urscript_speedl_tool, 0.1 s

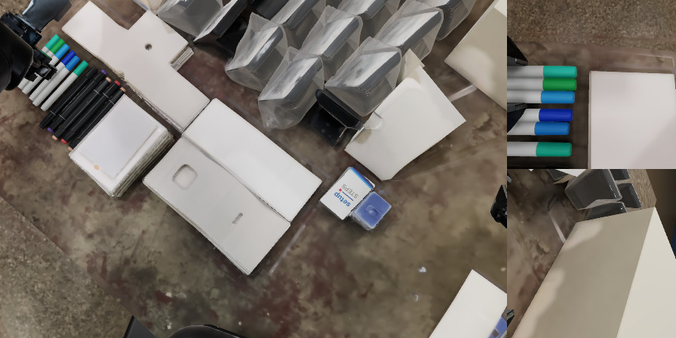R 436 894 126, 8 59 80, 100 0 -9, 107. L -414 1073 393, -5 98 19, 76 16 -62, 36. Camera 1093, 0 99 17, 100 0 0

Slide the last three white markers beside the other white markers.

speedl(in_tool([0.000, 0.000, 0.000, 0.00, 0.00, 0.00]), a=5) # right
rq_move(0) # right
speedl(in_tool([0.000, 0.000, 0.000, 0.00, 0.00, 0.00]), a=5) # left
rq_move(255) # left
